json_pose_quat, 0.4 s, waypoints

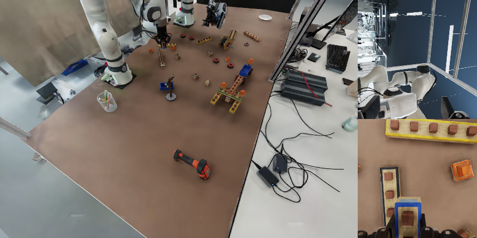R 100 -99 79, -1 4 -100, 78 63 2, 32. L 339 165 273, -15 -87 48, 7 47 88, 80. Camera 821 -1087 765, -29 48 -83, 87 49 -2
{"right": {"position": [0.100, -0.099, 0.079], "rotation": [0.011, -0.432, -0.902, -0.015], "gripper": 0.032}, "left": {"position": [0.339, 0.165, 0.273], "rotation": [0.857, 0.509, -0.045, -0.069], "gripper": 0.080}}

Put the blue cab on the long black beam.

{"right": {"position": [0.093, -0.107, 0.066], "rotation": [0.007, -0.426, -0.905, -0.006], "gripper": 0.000}, "left": {"position": [0.339, 0.165, 0.274], "rotation": [0.857, 0.509, -0.042, -0.065], "gripper": 0.079}}
